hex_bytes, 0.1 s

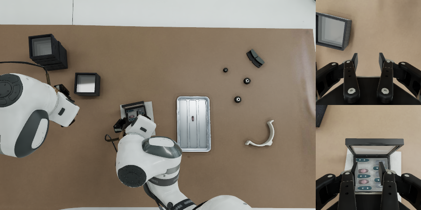R -78 807 80, -9 84 53, 98 -2 20, 38. L -291 736 100, -1 100 3, 23 3 -97, 44. Camera 886, 3 99 15, 100 -3 0

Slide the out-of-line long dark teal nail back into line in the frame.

7F77E683180A8C88049358008008008008008007F8
